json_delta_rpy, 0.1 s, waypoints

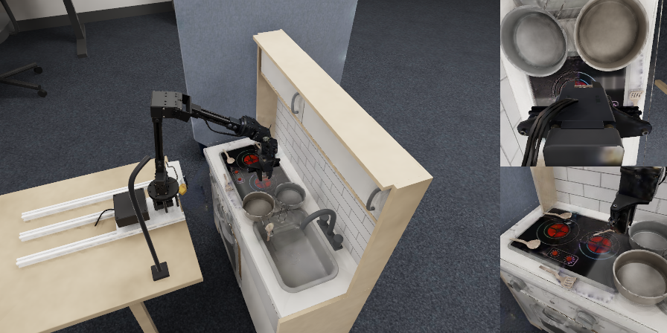R 301 -53 90, 2 2 -100, -100 5 -2, 24. Camera 11 -735 864, 24 67 -71, 94 -34 0

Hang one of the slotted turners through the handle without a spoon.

{"arm": {"position": {"x": -4.0, "y": -17.3, "z": 15.3}, "rotation": {"roll": -7.9, "pitch": -0.4, "yaw": -5.0}, "grip": 0.00}}
